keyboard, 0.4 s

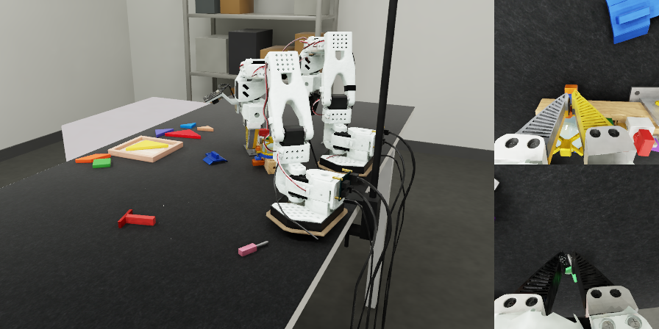R 162 266 1093, -1 100 1, 57 0 82, 0. L 10 287 909, -2 100 2, -16 -3 99, 0. Camera 340, 0 35 94, 100 0 0

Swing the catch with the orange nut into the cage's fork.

L> a38 r11 s18 k1 q10 z25
